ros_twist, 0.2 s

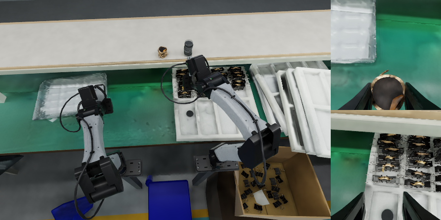R 330 -122 244, 67 6 -74, 9 -100 0, 46. L 276 290 159, 64 4 -77, 10 -100 3, 41. Camera -190 24 918, 48 -3 -88, -6 -100 0

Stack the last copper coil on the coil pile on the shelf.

right_twist: {linear: {x: -0.152, y: 0.007, z: -0.256}, angular: {x: 0.00, y: -0.01, z: -0.47}}
right_gripper: {position: 0.046}
left_twist: {linear: {x: 0.119, y: -0.224, z: 0.159}, angular: {x: 0.02, y: -0.02, z: -0.58}}
left_gripper: {position: 0.036}
